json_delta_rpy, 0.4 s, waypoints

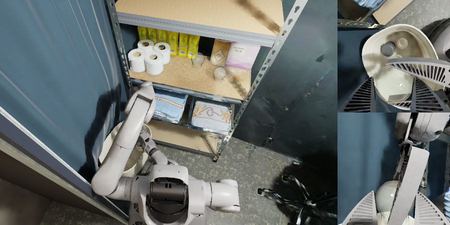R 480 275 393, 74 67 -3, 67 -74 0, 85. L 481 275 394, -8 29 -96, -73 -67 -14, 86. Camera -182 -8 1538, 56 3 -83, 6 -100 1

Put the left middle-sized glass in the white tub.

{"right": {"position": {"x": -0.2, "y": 0.2, "z": 0.3}, "rotation": {"roll": 0.0, "pitch": 0.1, "yaw": 0.0}, "grip": 0.94}, "left": {"position": {"x": 0.0, "y": 0.4, "z": 0.1}, "grip": 0.67}}
